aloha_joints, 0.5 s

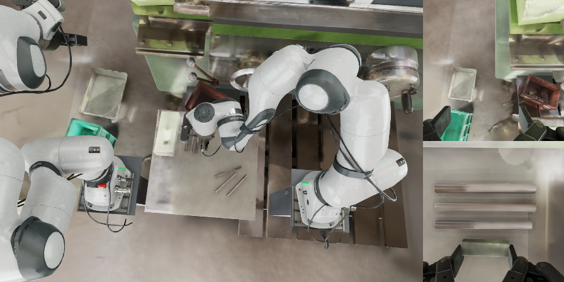R joints 29 43 33 -127 -56 153 20, 189 44 15, 1 0 -100, 100 -5 1, 62. L joints 7 -63 3 -162 -2 127 10, 352 480 463, 48 0 -88, 0 -100 0, 89. Camera -140 7 1242, 26 1 -97, 8 -100 1
[0.128, -1.103, 0.053, -2.832, -0.038, 2.221, 0.176, 1.00, 0.499, 0.743, 0.583, -2.209, -0.978, 2.668, 0.342, 0.70]

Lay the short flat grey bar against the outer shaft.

[0.128, -1.103, 0.053, -2.832, -0.038, 2.221, 0.176, 1.00, 0.533, 0.797, 0.570, -2.148, -0.985, 2.654, 0.348, 0.25]
